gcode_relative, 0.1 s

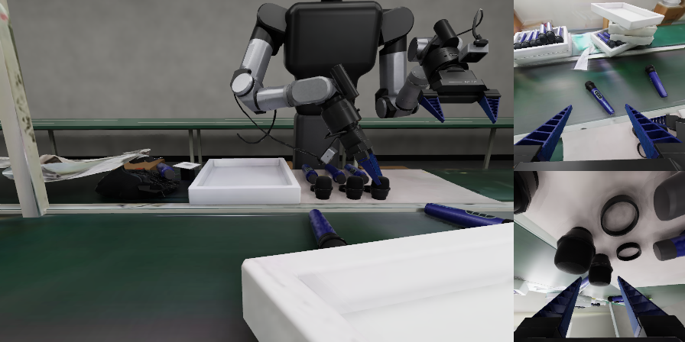R 369 74 55, 29 43 -86, -88 47 -6, 70. L 438 228 219, 79 -10 -60, -12 -99 1, 103. Camera 1073 -229 262, -97 -3 -26, -3 100 0

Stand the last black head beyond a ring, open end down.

T1 G91 G1 X-0.8 Y-3.8 Z4.2 A-2.6 B-1.4 C3.4 S69.6
T2 G91 G1 X0.0 Y0.0 Z0.0 A0.0 B0.0 C0.0 S103.4
